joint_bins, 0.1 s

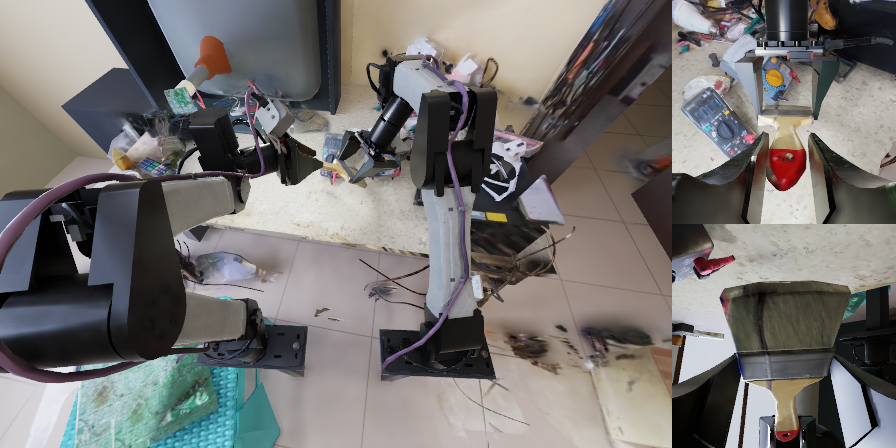R joints 9 138 126 -87 -29 65, 399 -6 112, -21 46 -86, -86 -51 -7, 73. L joints 7 78 35 31 65 16, 343 71 196, 52 -85 -9, -85 -51 -9, 32. Camera -76 0 568, 56 4 -83, 4 -100 -2

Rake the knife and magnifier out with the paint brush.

128 128 128 128 128 128 93 128 128 128 128 128 128 0
